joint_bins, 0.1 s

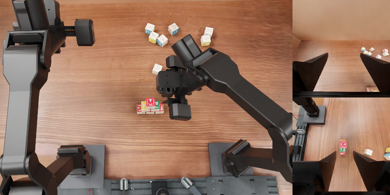R joints 35 79 62 -54 -25 -52, 199 -24 163, -1 50 -87, 100 2 0, 44. L joints 1 69 74 -45 1 1, 350 251 314, 76 -1 -65, -2 -100 0, 86. Camera -49 32 894, 31 0 -95, -2 -100 -1

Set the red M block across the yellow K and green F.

125 128 131 123 127 124 133 128 128 128 128 128 128 255
